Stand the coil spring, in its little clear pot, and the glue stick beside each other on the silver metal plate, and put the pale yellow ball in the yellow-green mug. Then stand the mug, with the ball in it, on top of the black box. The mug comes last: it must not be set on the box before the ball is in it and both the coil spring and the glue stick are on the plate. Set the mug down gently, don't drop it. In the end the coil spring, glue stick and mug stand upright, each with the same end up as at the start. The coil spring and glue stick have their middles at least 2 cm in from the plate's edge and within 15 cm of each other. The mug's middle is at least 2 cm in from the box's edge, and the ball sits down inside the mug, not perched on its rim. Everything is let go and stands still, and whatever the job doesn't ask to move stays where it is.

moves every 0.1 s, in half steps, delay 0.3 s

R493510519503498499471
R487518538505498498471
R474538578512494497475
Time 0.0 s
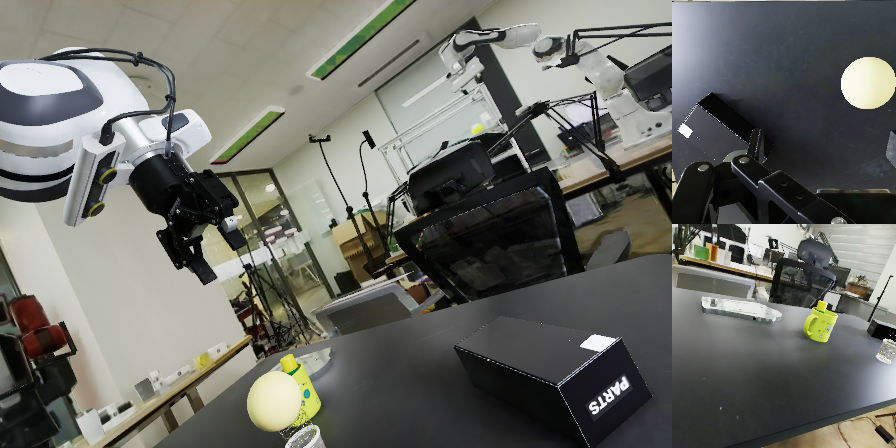C498 R469498358518598494423519561086e370400287

R464556614518494495485
R453572643524492496500
R448580659529490496500
R447584665533488496500
R447584665536486495500
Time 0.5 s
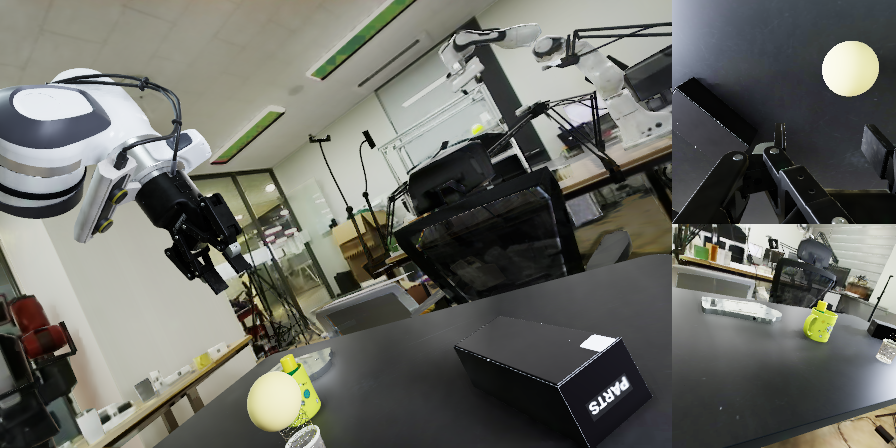C498 R464506374521598503420516558058e374400291

R450584664537486495500
R450584664537484497500
R451586665536484499500
R453586666534484498500
R465590658528484498500
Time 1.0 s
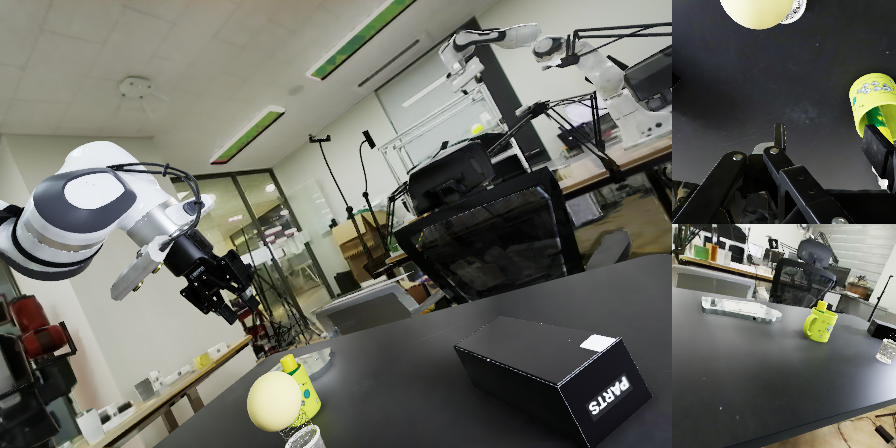C498 R452520404523594527414506551058e383401306

R478594655521488497500
R498588623512492497500
R512580596507496499500
R522552561
R524526538
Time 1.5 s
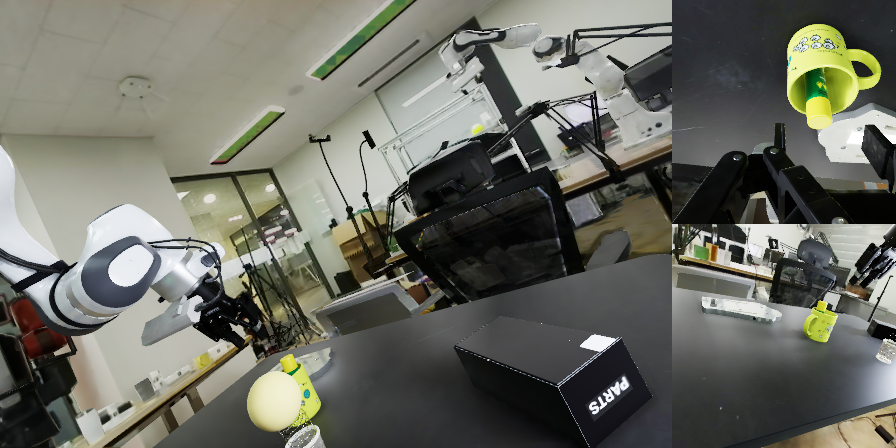C498 R443537429520589541410500543058e393407325

R522504524
R516494514
R513490510
R512492508
R508496506
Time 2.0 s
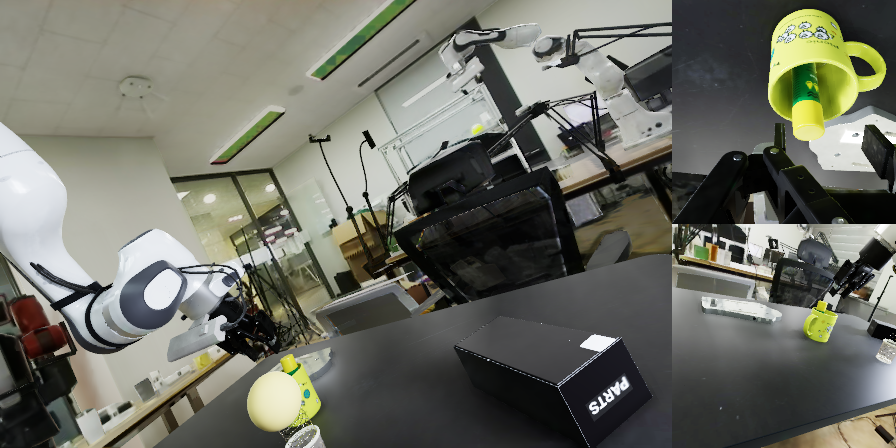C498 R445542434520589542410500543058e398412334

R505498504
hold
hold
hold
hold
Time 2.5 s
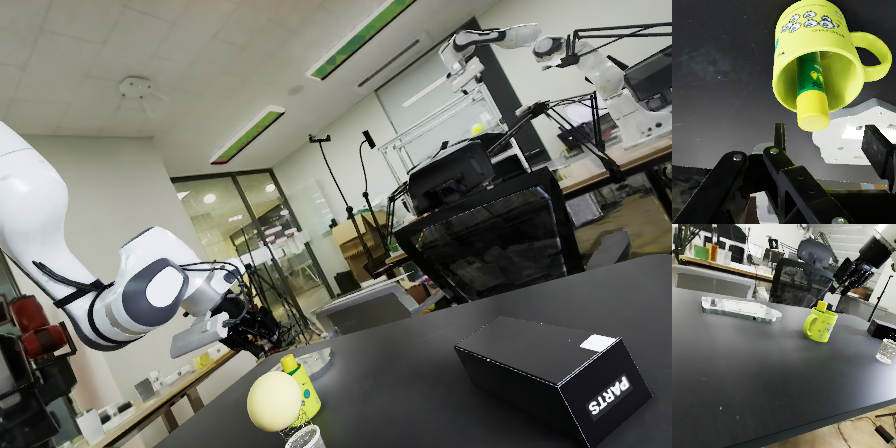C498 R446541435521588543410500543058e398412334

hold
hold
hold
hold
R508518515
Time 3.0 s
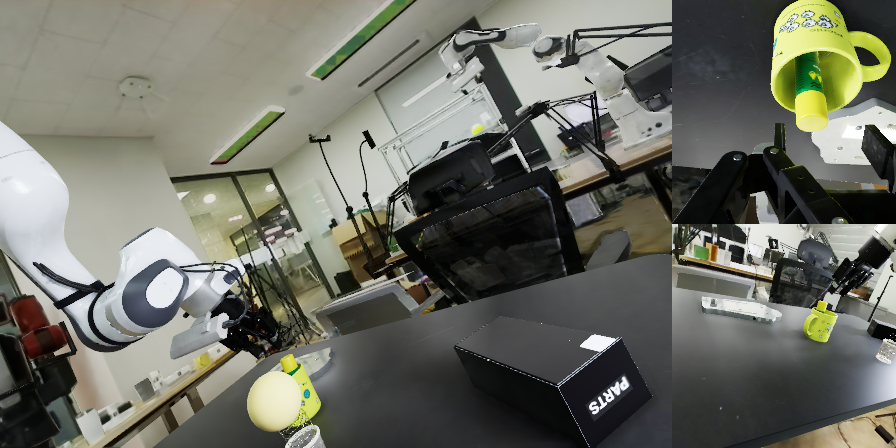C498 R446542435521588543410500544058e399414336

R516538532
R521560545
R524576553
R524574549
R520568542
R516546532
R510526520
R507508514501500498460
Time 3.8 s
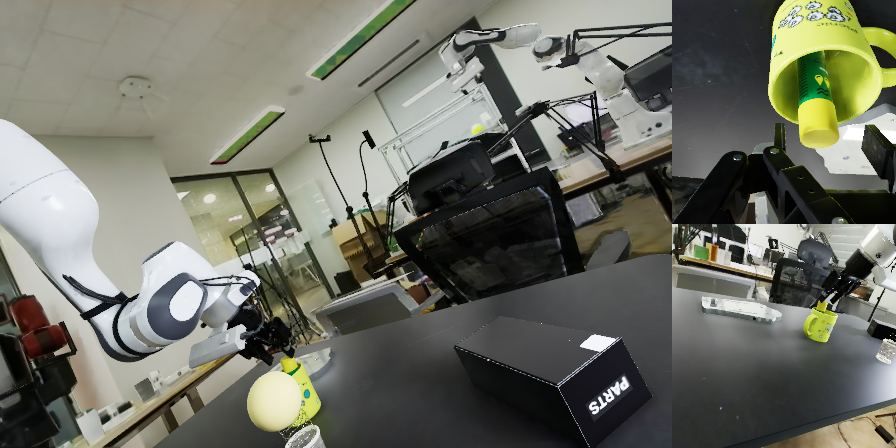C498 R450554442520588543410500544058e402420344

R503498508501500498460
R499500502500500500460
R496504500499500502460
R496504498499500502467
R496504498499500502470
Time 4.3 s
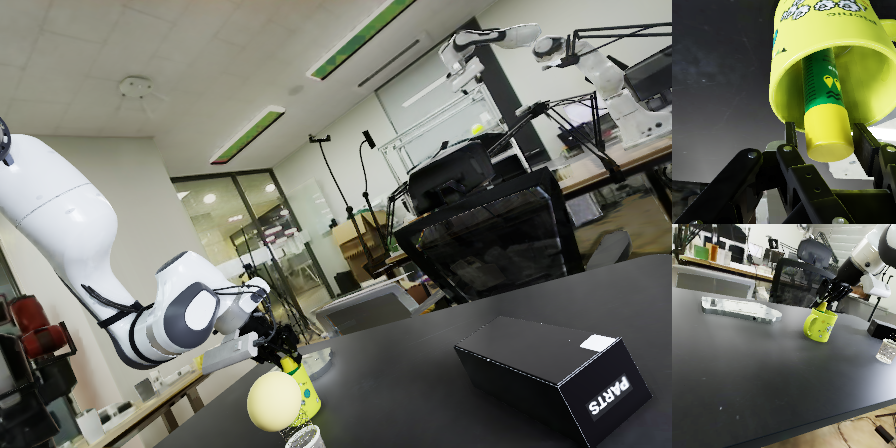C498 R451555445521588543410500544032e404424347

R496504498499500502470
R496504498499500502470
R496504498
R496504498
R496504498
R496504498
R493486488
R486466478
R483436474
R481406469
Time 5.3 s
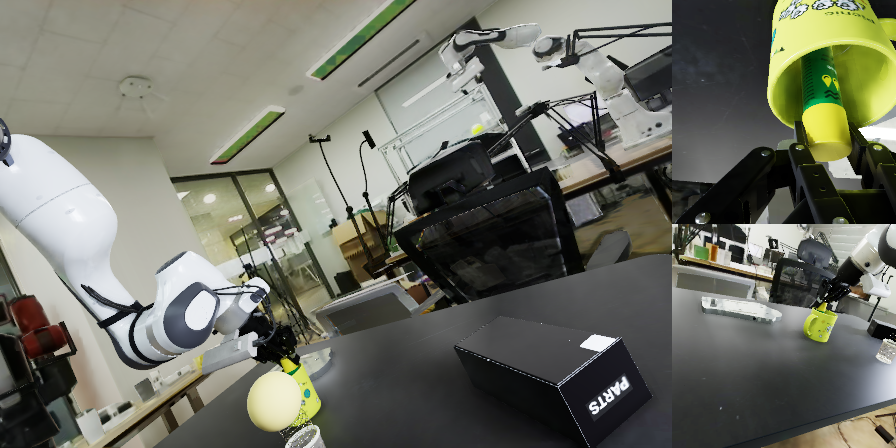C498 R451555445521588544410500544031e403423346

R486366469
R490336469
R488340479
R484356488
R472402536498496499490
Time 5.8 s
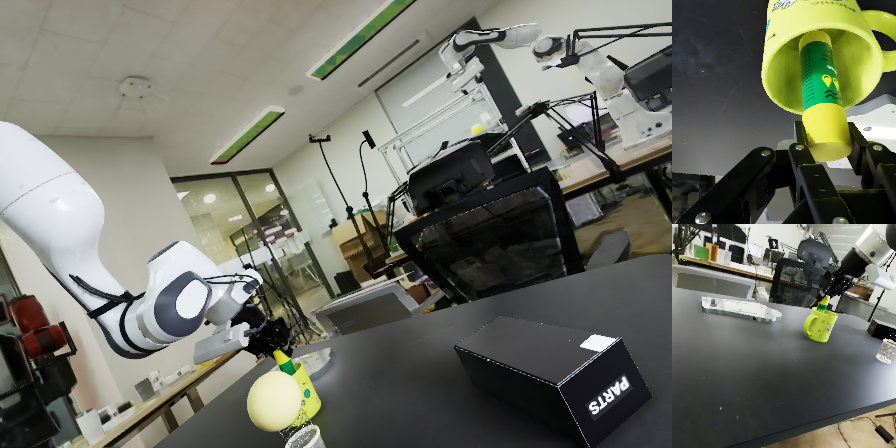C498 R449545444520588544410499544031e401418342

R464442581499492497490
R461480630499486497490
R468506666499484497490
R479524687500482496490
R486536699500482496490
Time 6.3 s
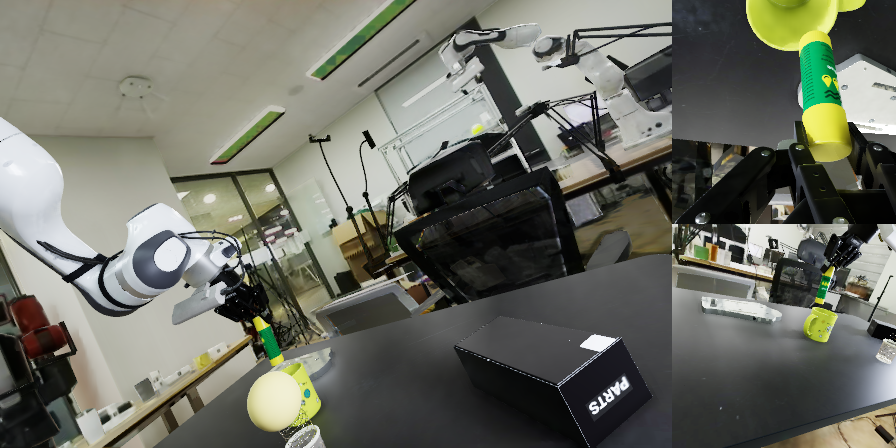C498 R443527454518588544408498540031e396415338

R489546702500480496490
R488550704500480496490
R493562689501484494490
R495574675502488492490
R501574629502490492490
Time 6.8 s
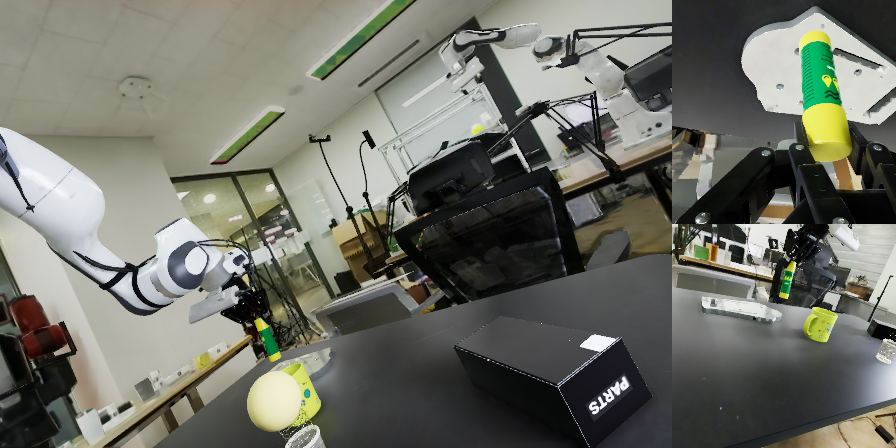C498 R436535482512589545405497532031e398429353

R506568591502494492490
R513548557502496490490
R516526536502496490490
R514510526502496490490
R510514516500496491490
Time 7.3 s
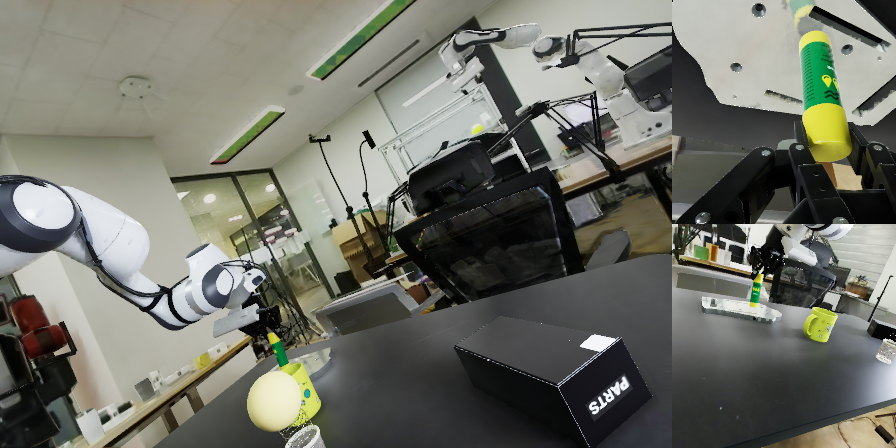C498 R434552502510589545404496528031e401451367

R508514511500496491490
R506514507500496491490
R505514504498496490490
R505514504497496492490
R505514504497496492490
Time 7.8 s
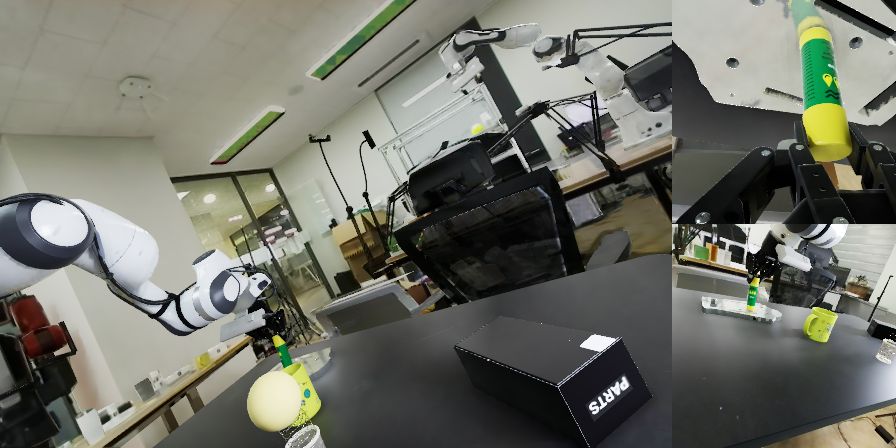C498 R435552505510588547404496528031e401455369

R505514503497496492490
R505514503497496492490
R504514502497496492490
R504514502497496492490
R504508502497496492514
R504502502497496492500
R504502502497496492530
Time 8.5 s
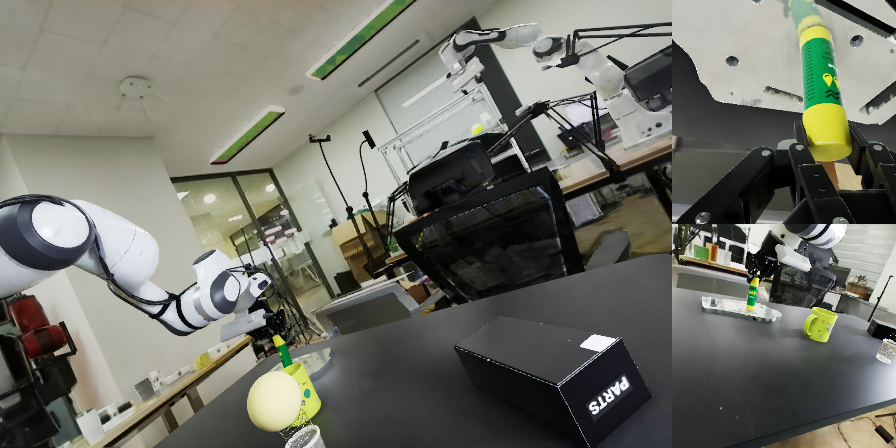C498 R435552505510588547404496528031e401456369

R505498503497496492522
R506488505500496491513
R506482507500496491500
R506480507500496491500
R506480507500496491500
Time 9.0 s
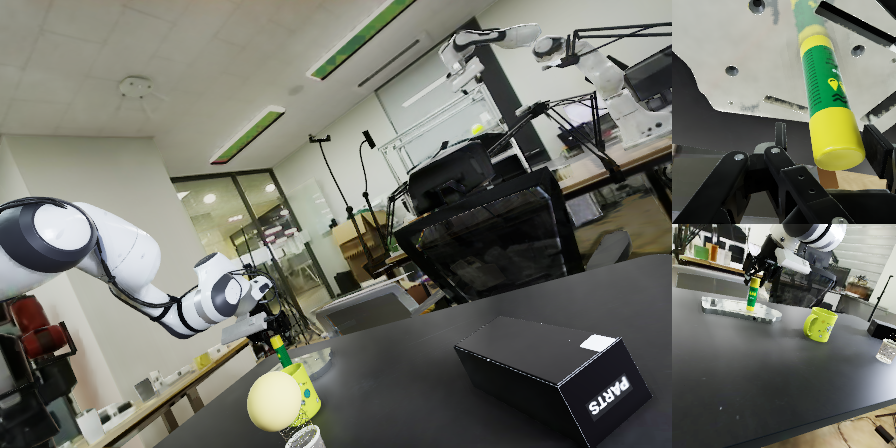C498 R435555504510588546404496528060e401457369

R506484507500496491500
R503488504499498493500
R500494500
hold
R500500496
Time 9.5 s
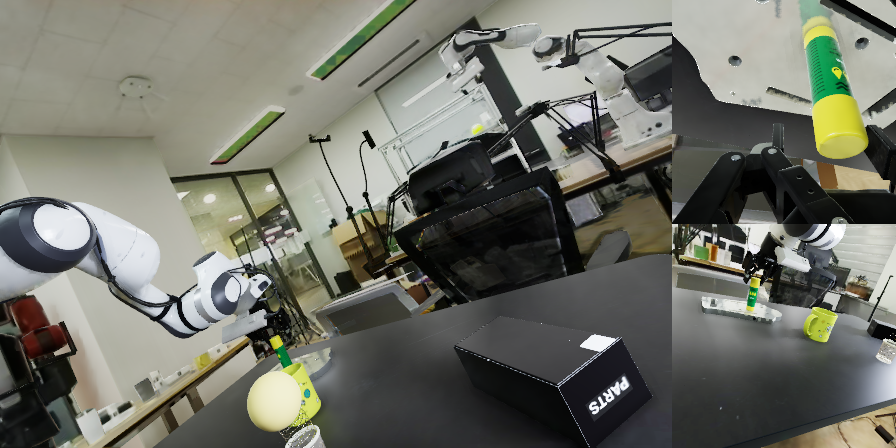C498 R435553505512588547403500526061e401457370

R499478484
R495456473
R491430454
R487414434
R494416391496504505527
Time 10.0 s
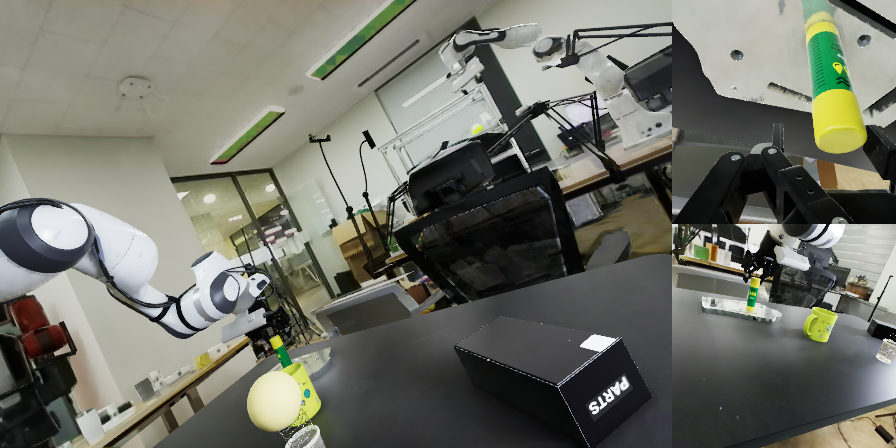C498 R436551506513587547403501526061e400454369

R503424351493506506527
R513444316488512507523
R517456294485516508513
R515466284484520510500
R512472282484522510500
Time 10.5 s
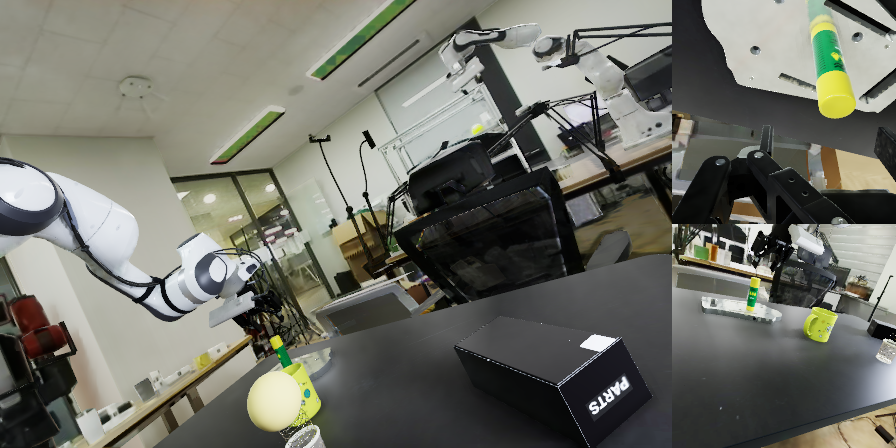C498 R438538493514589543404501529084e399438361

R511474284483524512500
R508474285481526513500
R507472287480526515500
R507470291482526516500
R507468296483526517500
